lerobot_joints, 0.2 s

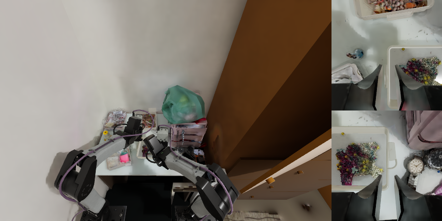R joints 43 84 50 -16 35 34, 313 -50 105, 77 -6 -63, -8 -100 0, 20. L joints -22 94 61 -12 -13 -12, 400 99 102, 71 -5 -70, -8 -100 -1, 20. Camera -99 -61 866, 69 -1 -73, 0 -100 2
{"right_j1.pos": 42.9, "right_j2.pos": 84.0, "right_j3.pos": 50.3, "right_j4.pos": -16.3, "right_j5.pos": 35.0, "right_j6.pos": 34.2, "right_grip.pos": 23, "left_j1.pos": -22.0, "left_j2.pos": 93.9, "left_j3.pos": 60.5, "left_j4.pos": -12.1, "left_j5.pos": -12.8, "left_j6.pos": -12.5, "left_grip.pos": 23}

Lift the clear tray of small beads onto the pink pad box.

{"right_j1.pos": 43.4, "right_j2.pos": 86.7, "right_j3.pos": 46.4, "right_j4.pos": -10.2, "right_j5.pos": 35.2, "right_j6.pos": 34.6, "right_grip.pos": 23, "left_j1.pos": -21.5, "left_j2.pos": 97.7, "left_j3.pos": 59.0, "left_j4.pos": -6.9, "left_j5.pos": -12.0, "left_j6.pos": -11.8, "left_grip.pos": 22}
